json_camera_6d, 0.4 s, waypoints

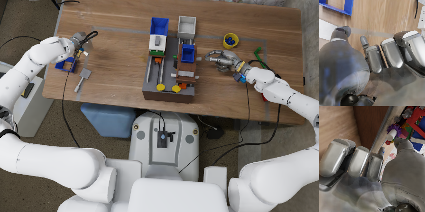R 236 -240 969, -97 7 24, -17 51 -84, 26, tips -61 -143 236, -57 -177 236, -29 -143 139, -8 -144 134, 11 -149 126. L -401 -261 975, -67 3 74, 43 -79 43, 25, tips -63 150 220, -63 185 221, -33 153 124, -12 156 120, 8 161 112. Camera 1037, 0 -20 -98
{"right": {"position": [0.236, -0.240, 0.969], "rotation": [0.184, 0.857, 0.481, -0.174, 0.510, -0.842], "gripper": 0.026, "thumb": [-0.061, -0.143, 0.236], "index": [-0.057, -0.177, 0.236], "middle": [-0.029, -0.143, 0.139], "ring": [-0.008, -0.144, 0.134], "little": [0.011, -0.149, 0.126]}, "left": {"position": [-0.401, -0.261, 0.975], "rotation": [-0.600, -0.606, -0.521, 0.432, -0.794, 0.427], "gripper": 0.025, "thumb": [-0.063, 0.150, 0.220], "index": [-0.063, 0.185, 0.221], "middle": [-0.033, 0.153, 0.124], "ring": [-0.012, 0.156, 0.120], "little": [0.008, 0.161, 0.112]}}

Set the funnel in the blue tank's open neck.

{"right": {"position": [0.236, -0.240, 0.969], "rotation": [0.185, 0.857, 0.480, -0.173, 0.510, -0.843], "gripper": 0.028, "thumb": [-0.061, -0.143, 0.236], "index": [-0.057, -0.177, 0.236], "middle": [-0.029, -0.143, 0.139], "ring": [-0.008, -0.144, 0.134], "little": [0.011, -0.149, 0.126]}, "left": {"position": [-0.492, -0.262, 1.059], "rotation": [-0.639, -0.483, -0.598, 0.262, -0.868, 0.422], "gripper": 0.024, "thumb": [-0.063, 0.150, 0.220], "index": [-0.063, 0.185, 0.221], "middle": [-0.033, 0.153, 0.124], "ring": [-0.012, 0.156, 0.120], "little": [0.008, 0.161, 0.112]}}
